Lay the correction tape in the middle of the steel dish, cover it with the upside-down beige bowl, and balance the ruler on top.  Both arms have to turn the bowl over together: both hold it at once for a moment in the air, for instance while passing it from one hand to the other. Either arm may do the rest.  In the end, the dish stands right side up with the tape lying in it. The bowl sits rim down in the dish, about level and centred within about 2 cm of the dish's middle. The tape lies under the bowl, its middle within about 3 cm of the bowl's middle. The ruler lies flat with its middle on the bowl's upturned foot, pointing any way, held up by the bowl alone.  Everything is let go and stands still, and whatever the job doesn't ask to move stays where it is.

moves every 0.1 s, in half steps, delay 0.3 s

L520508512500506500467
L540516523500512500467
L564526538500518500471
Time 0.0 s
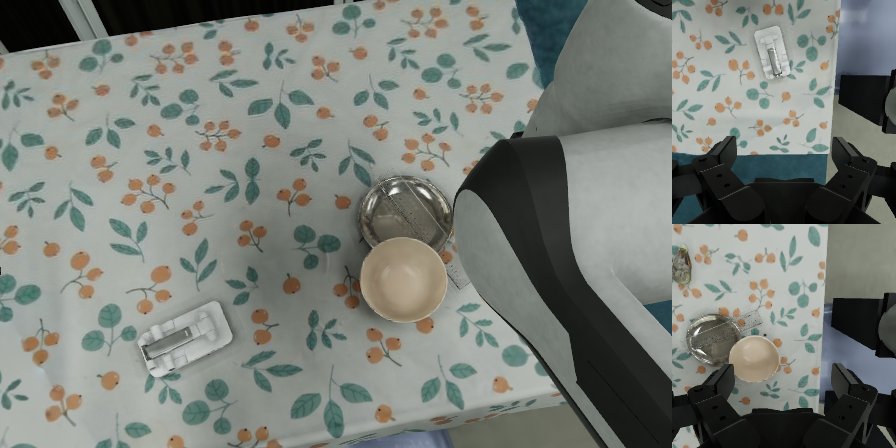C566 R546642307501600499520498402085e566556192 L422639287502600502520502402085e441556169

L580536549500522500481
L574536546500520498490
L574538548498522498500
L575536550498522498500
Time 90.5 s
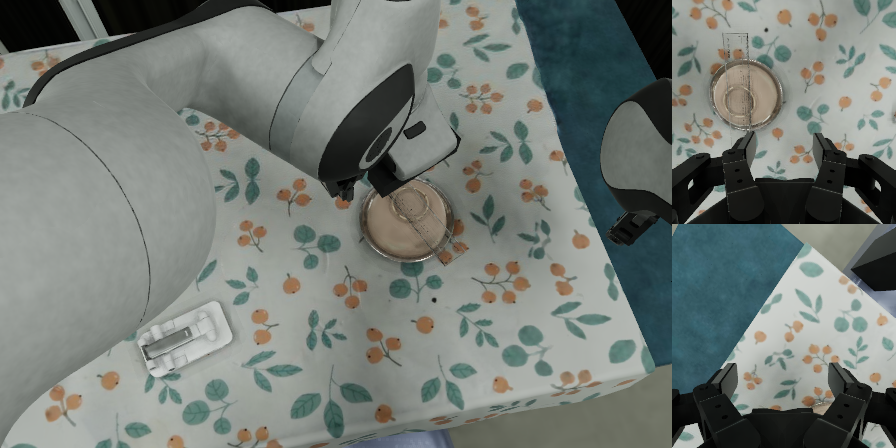C566 R587665327500600500434500425080e565548223 L508667338499600502417500444052e450559243

L497504485
L496502489
L497498495
hold
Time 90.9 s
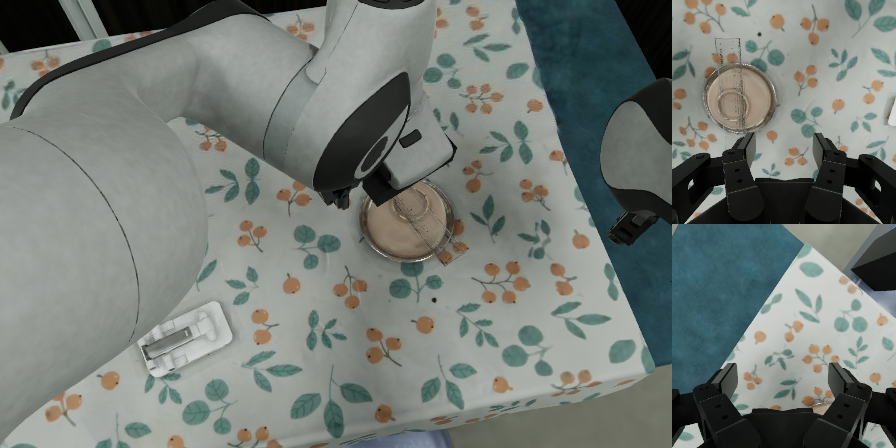C566 R587665327500600500434500425080e565548223 L508668335500600500417500444052e450558241

hold
hold
L504502503
L504504503
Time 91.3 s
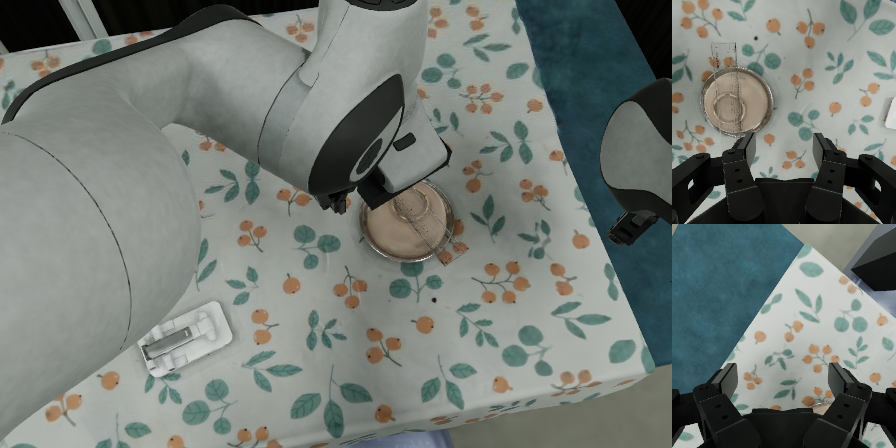C566 R587665327500600500434500425080e565548223 L507667334500600500417500444052e449557241

L502504502
L502502502
hold
hold
hold
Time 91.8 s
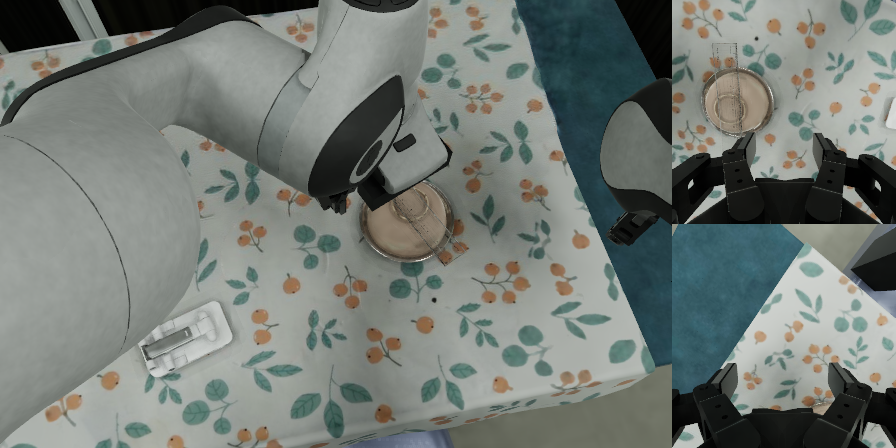C566 R587665327500600500434500425080e565548223 L507667334501600500417500445052e449557240

hold
hold
hold
hold
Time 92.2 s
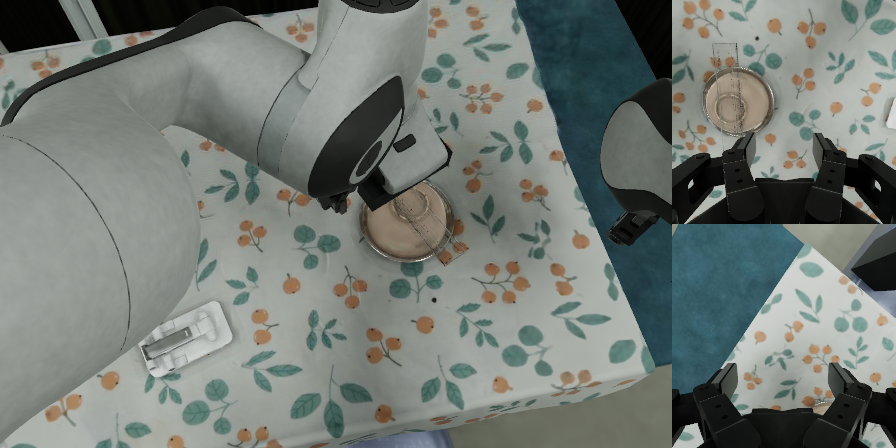C566 R587665327500600500434500425080e565548223 L507667334501600500417501445052e449557240

hold
hold
hold
hold
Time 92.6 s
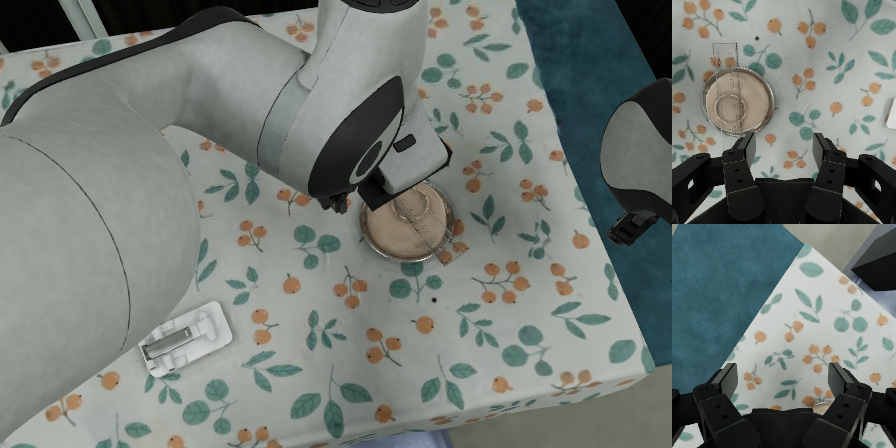C566 R587665327500600500434500425080e565548223 L507667334501600500417501445052e449557240

hold
hold
hold
hold
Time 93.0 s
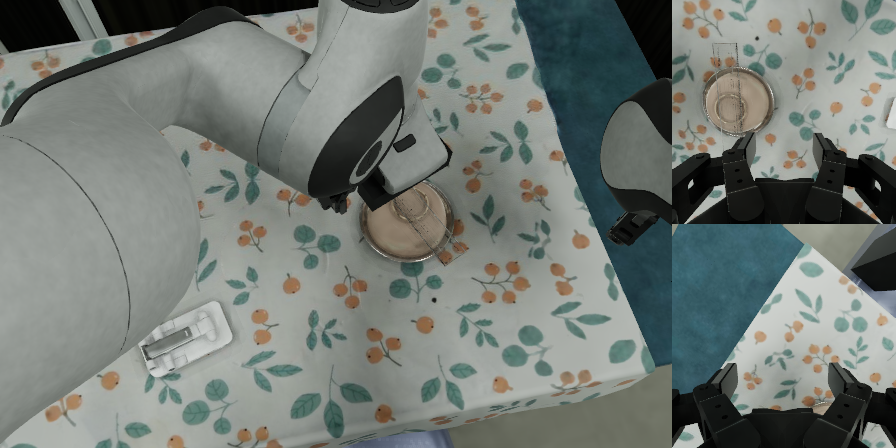C566 R587665327500600500434500425080e565548223 L507667334501600500417501445052e449557240

done
